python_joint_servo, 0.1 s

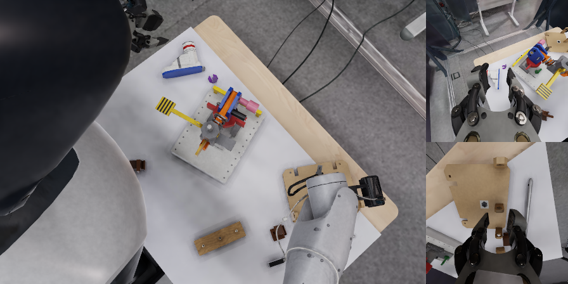R joints -57 -54 46 -79 -28 56 51, 433 -292 72, 22 -12 -97, -50 -86 -1, 40. L joints 86 -11 -42 -117 28 16 13, 373 269 248, 80 -38 -47, -43 -90 0, 36. Camera 142 -192 1115, 17 20 -96, 76 -65 0
right.servo_j([-1.002, -0.946, 0.801, -1.379, -0.483, 0.980, 0.887])
right.gripper.move(0.040)
left.servo_j([1.499, -0.199, -0.731, -2.049, 0.493, 0.277, 0.223])
left.gripper.move(0.036)

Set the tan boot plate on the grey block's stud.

right.servo_j([-1.002, -0.947, 0.804, -1.375, -0.484, 0.980, 0.885])
right.gripper.move(0.041)
left.servo_j([1.498, -0.198, -0.731, -2.048, 0.496, 0.278, 0.224])
